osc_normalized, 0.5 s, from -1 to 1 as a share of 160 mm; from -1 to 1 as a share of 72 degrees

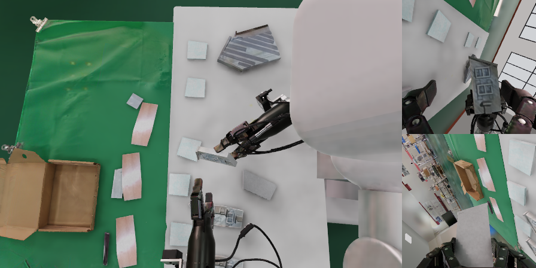R 222 23 230, 78 60 -18, -44 33 -83, 62. L 268 118 208, 3 -90 -44, 35 -40 85, 94. Camera 279 105 990, 2 -18 -98, -100 -9 0

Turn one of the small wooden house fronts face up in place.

[0.066, 0.065, 0.009, 0.025, 0.003, -0.010, 0.20, -0.025, -0.421, 0.034, -0.029, 0.097, -0.029, -0.59]
